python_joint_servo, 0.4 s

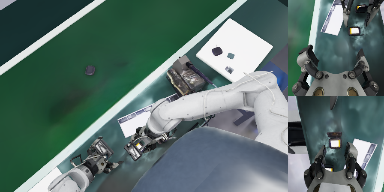R joints -43 -42 15 -108 -47 -26 48, 297 -59 34, 2 50 -87, 100 -4 0, 63. L joints 28 -46 8 -88 57 -22 7, 363 37 53, 12 -81 -57, -99 -4 -15, 121. Camera 189 18 1017, 25 -23 -94, -68 -73 0
right.servo_j([-0.747, -0.733, 0.256, -1.883, -0.814, -0.449, 0.831])
right.gripper.move(0.063)
left.servo_j([0.482, -0.805, 0.141, -1.530, 0.992, -0.382, 0.131])
left.gripper.move(0.121)

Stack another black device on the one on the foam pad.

right.servo_j([-0.762, -0.756, 0.244, -1.844, -0.841, -0.451, 0.804])
right.gripper.move(0.064)
left.servo_j([0.500, -0.867, 0.142, -1.492, 0.990, -0.359, 0.114])
left.gripper.move(0.120)
